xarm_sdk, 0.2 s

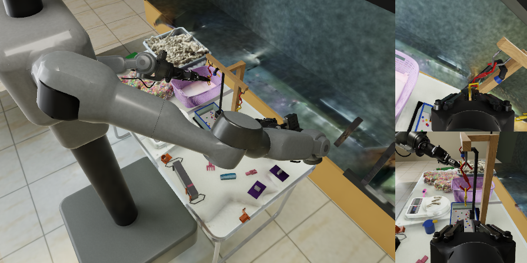R 559 -215 236, 2 87 -49, 100 -2 0, 19. L 547 56 262, 85 -34 -40, -3 -80 60, 7. Camera -15 -706 1059, 35 53 -77, 83 -55 0
right.set_servo_cartesian([558.6, -215.1, 235.9, 179.7, -60.7, 89.2])
right.set_gripper_position(178)
left.set_servo_cartesian([546.7, 56.0, 261.9, 123.8, -43.5, 43.5])
left.set_gripper_position(70)

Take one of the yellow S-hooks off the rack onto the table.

right.set_servo_cartesian([558.6, -215.3, 236.0, 179.7, -60.6, 89.3])
right.set_gripper_position(172)
left.set_servo_cartesian([537.8, 57.2, 268.6, 123.7, -43.4, 43.6])
left.set_gripper_position(0)
